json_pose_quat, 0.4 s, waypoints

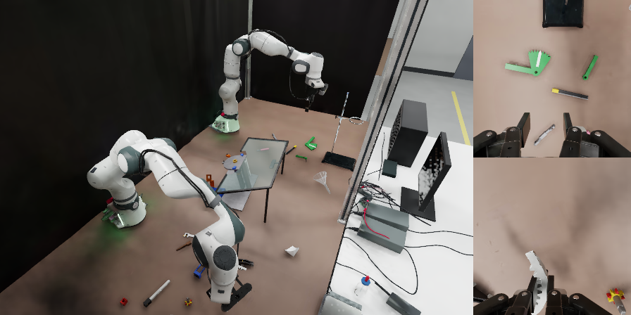R 646 -661 82, -17 17 -97, -40 -91 -9, 15. L 580 558 315, -1 -2 -100, 2 -100 2, 43. Camera 954 -1103 1122, -39 70 -60, 88 48 0
{"right": {"position": [0.646, -0.661, 0.082], "rotation": [0.069, -0.972, 0.201, 0.100], "gripper": 0.015}, "left": {"position": [0.580, 0.558, 0.315], "rotation": [0.010, 1.000, 0.009, -0.003], "gripper": 0.043}}

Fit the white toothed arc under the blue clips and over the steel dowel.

{"right": {"position": [0.572, -0.537, 0.183], "rotation": [0.182, -0.925, 0.269, 0.197], "gripper": 0.000}, "left": {"position": [0.512, 0.411, 0.372], "rotation": [0.042, 0.997, 0.042, 0.053]}}
